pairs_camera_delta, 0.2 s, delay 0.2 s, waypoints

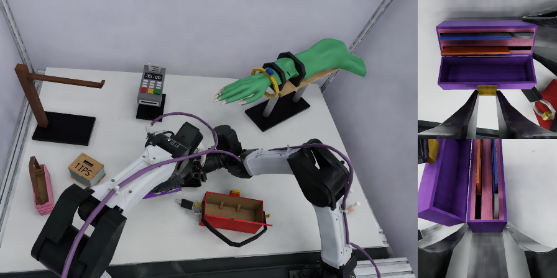R -101 123 932, -95 30 -11, -31 -80 51, 36. L -128 132 840, -28 23 93, 93 -16 33, 22. Camera 859, 18 -57 -80

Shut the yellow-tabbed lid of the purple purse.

R: position x=+0 y=+0 z=+0 rotation rx=-0.1 ry=+0.3 rz=+0.6 grip=-36 | L: position x=-3 y=-18 z=+1 rotation rx=-5.1 ry=+1.0 rz=-1.9 grip=-2
